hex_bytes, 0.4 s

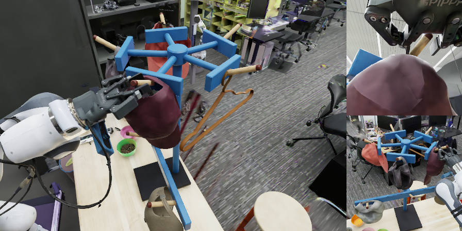R -76 286 442, 88 -26 40, 42 1 -91, 48. Camera 1039, 0 67 75, 100 0 0

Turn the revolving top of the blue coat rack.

7FC82781E80580B802731
